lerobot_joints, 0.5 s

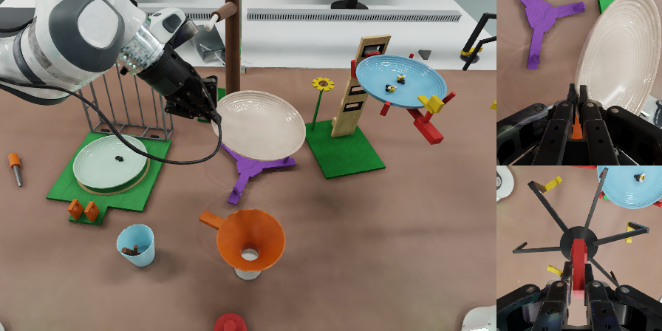R joints -7 -22 1 -94 1 72 -114, 397 -559 582, 0 0 -100, 94 34 0, 11. L joints -33 -6 -16 -133 -47 149 -8, 365 50 289, 4 -58 -82, -8 -82 57, 3. Camera -134 6 728, 65 -4 -76, -2 -100 3
{"right_j1.pos": -7.2, "right_j2.pos": -21.8, "right_j3.pos": 0.7, "right_j4.pos": -94.2, "right_j5.pos": 1.1, "right_j6.pos": 72.5, "right_j7.pos": -113.9, "right_grip.pos": 12, "left_j1.pos": -33.3, "left_j2.pos": -6.2, "left_j3.pos": -16.0, "left_j4.pos": -132.9, "left_j5.pos": -46.6, "left_j6.pos": 149.4, "left_j7.pos": -8.1, "left_grip.pos": 3}

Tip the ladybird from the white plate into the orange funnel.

{"right_j1.pos": -7.2, "right_j2.pos": -21.8, "right_j3.pos": 0.7, "right_j4.pos": -94.2, "right_j5.pos": 1.1, "right_j6.pos": 72.5, "right_j7.pos": -113.9, "right_grip.pos": 0, "left_j1.pos": -33.2, "left_j2.pos": 3.7, "left_j3.pos": -14.9, "left_j4.pos": -131.9, "left_j5.pos": -65.1, "left_j6.pos": 157.9, "left_j7.pos": 8.8, "left_grip.pos": 0}
